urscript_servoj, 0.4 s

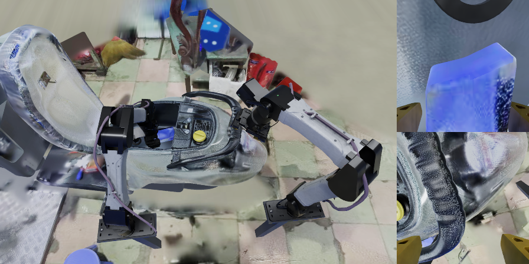R joints 32 82 78 -72 0 64, 246 -152 848, 22 14 -97, -49 -84 -23, 67. L joints -10 137 84 -30 3 -108, 430 228 553, 11 -7 -99, 98 15 10, 71. Camera -162 44 1563, 51 -3 -86, -10 -99 -2
servoj([0.5639, 1.4260, 1.3671, -1.2552, 0.0072, 1.1106]) # right
rq_move(74) # right
servoj([-0.1718, 2.3979, 1.4686, -0.5246, 0.0583, -1.8922]) # left
rq_move(61) # left

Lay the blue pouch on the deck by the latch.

rq_move(71) # right
servoj([-0.1874, 2.4072, 1.4686, -0.5109, 0.0876, -1.8855]) # left
rq_move(174) # left
